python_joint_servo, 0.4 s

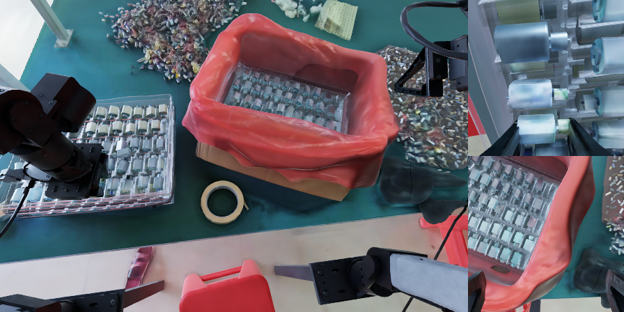R joints -13 78 99 -83 -5 -11, 280 -358 309, 47 -1 -88, -1 -100 1, 98. L joints -17 87 63 -67 -1 -101, 240 239 99, -1 2 -100, 100 -10 -2, 37. Camera 63 0 547, 44 -10 -89, -12 -99 6
right.servo_j([-0.222, 1.357, 1.727, -1.457, -0.089, -0.187])
right.gripper.move(0.098)
left.servo_j([-0.297, 1.520, 1.102, -1.174, -0.011, -1.769])
left.gripper.move(0.037)

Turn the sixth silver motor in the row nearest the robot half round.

left.servo_j([-0.293, 1.519, 1.101, -1.173, -0.006, -1.769])
left.gripper.move(0.029)
